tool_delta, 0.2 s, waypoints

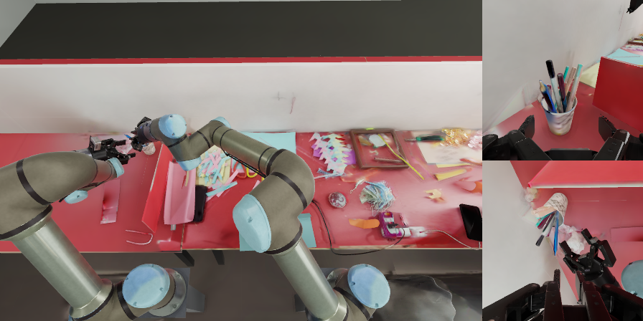R -429 797 615, -71 61 34, -21 28 -94, 24. L -505 939 655, 65 48 58, 67 0 -75, 87. Camera 1041, -1 85 53, 100 1 0

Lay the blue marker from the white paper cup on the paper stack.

R501496512500500500499 L497496516501504499500
